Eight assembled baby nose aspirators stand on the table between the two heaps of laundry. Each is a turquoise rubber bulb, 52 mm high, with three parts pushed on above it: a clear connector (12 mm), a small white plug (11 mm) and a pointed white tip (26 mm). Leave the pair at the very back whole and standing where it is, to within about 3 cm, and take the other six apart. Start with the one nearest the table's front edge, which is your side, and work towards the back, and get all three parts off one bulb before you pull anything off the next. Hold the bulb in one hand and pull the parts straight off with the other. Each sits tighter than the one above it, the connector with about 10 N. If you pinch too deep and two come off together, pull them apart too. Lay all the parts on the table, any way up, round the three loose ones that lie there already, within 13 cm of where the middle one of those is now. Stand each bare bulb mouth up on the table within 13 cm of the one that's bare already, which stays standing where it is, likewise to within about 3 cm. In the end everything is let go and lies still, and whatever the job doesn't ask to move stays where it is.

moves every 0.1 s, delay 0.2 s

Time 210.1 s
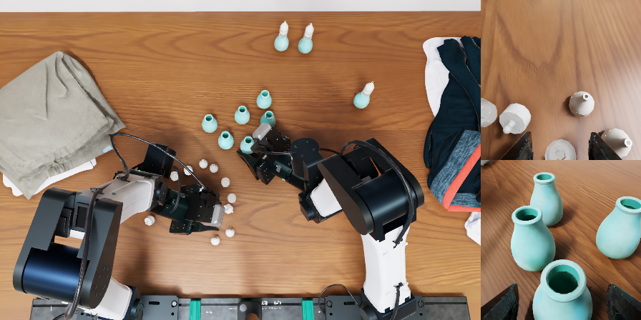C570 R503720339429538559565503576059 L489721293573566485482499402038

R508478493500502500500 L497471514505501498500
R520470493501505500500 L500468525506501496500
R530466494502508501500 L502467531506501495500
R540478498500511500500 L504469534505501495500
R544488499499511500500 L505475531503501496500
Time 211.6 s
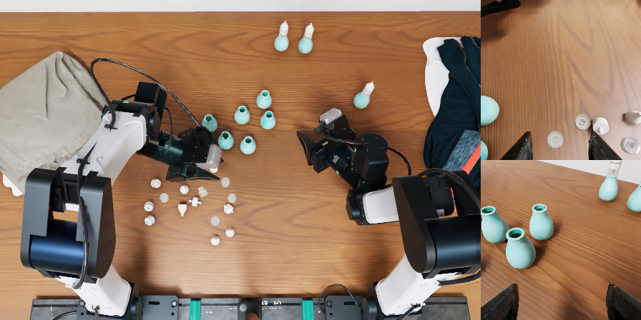C570 R542706346454537580587502549059 L490697317579560485481500402038

R527501497499504500500 L503492513
R537502500499506500500 L504490517500501498500
R525501498499503500500 L503493512
R523501501500503501500 L502494510
R526502504500503501500 L502495508
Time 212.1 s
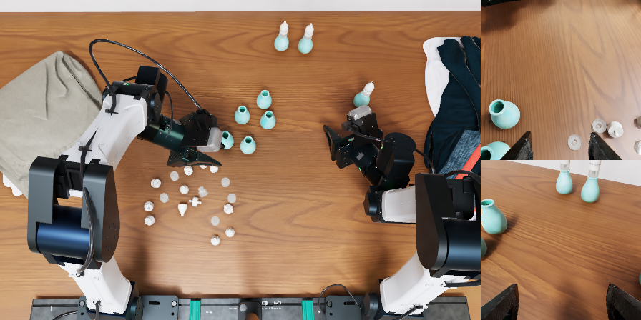C570 R557706347463538585592501539059 L491694323580558485481500402038

R534503507500506500500 L502494510
R524504506500503500500 L501495507
R519507505500502500500 L501497504
R517509505499502501500 L501499503
R518508506499502501500 L501499503
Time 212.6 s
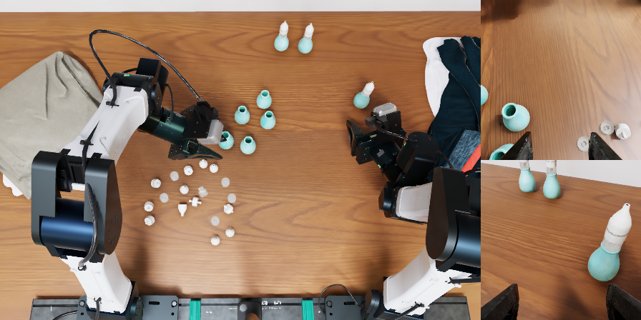C570 R568707350471537588595501531059 L492693325580558484481500402038

R515506506500502501500 L501499503
R511505505 L501499502
R506508503500500500500 L500499501
R502508503500500500500
R500509503
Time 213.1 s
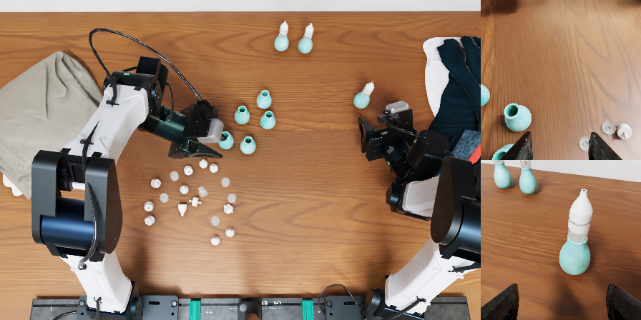C570 R576710353476538590597501526059 L492692325580558484481500402038

R501509504500501500500
R502509504
R502509504
R501507502
R500504501
